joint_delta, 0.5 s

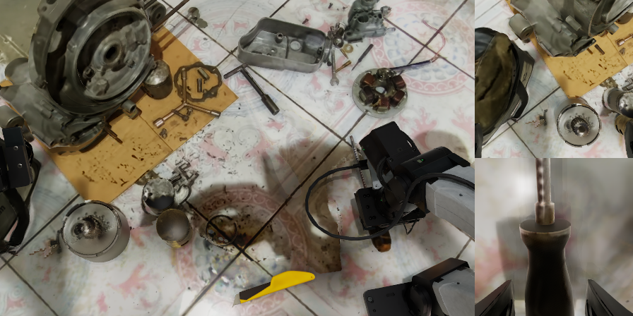R joints 14 72 33 -51 0 15, 160 -239 27, -1 0 -100, -2 -100 0, 50. L joints 13 76 97 -84 6 12, 273 323 314, 47 0 -88, -1 -100 0, 98. Camera 26 49 862, 33 -6 -94, -18 -98 0

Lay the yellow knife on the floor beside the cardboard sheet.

R641445616329501453501
